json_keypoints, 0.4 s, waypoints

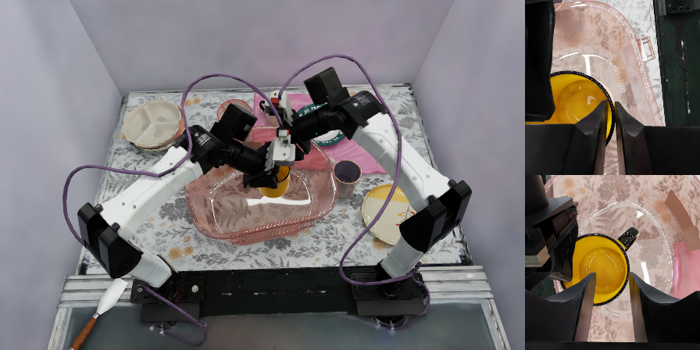R 263 -8 303, 2 82 -58, 99 -10 -10, 32. L 197 0 266, -6 -77 -63, -100 8 -1, 6. Camera -208 18 982, 51 1 -86, -1 -100 -2
{"right": {"points": [260.8, -106.2, 371.8, 237.5, -5.7, 305.2, 289.0, -10.8, 299.9]}, "left": {"points": [204.1, 92.8, 341.1, 183.6, 0.9, 265.5, 209.8, -1.3, 265.7]}}

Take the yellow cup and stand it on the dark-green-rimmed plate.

{"right": {"points": [271.8, -86.6, 334.1, 254.8, 13.9, 265.7, 305.8, 6.3, 261.5]}, "left": {"points": [204.0, 93.4, 339.6, 187.0, 1.8, 263.3, 207.0, 0.2, 263.4]}}
